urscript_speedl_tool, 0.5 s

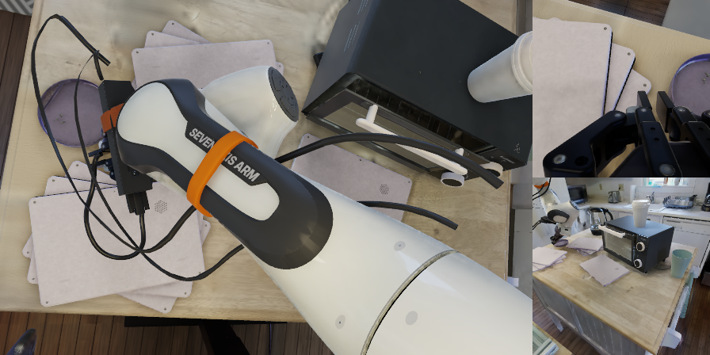R -94 677 81, -68 72 -16, -22 0 97, 14. Camera 735, 26 96 8, 97 -26 0

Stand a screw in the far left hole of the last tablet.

speedl(in_tool([0.037, 0.000, -0.034, 0.00, 0.00, 0.00]), a=5)
rq_move(202)
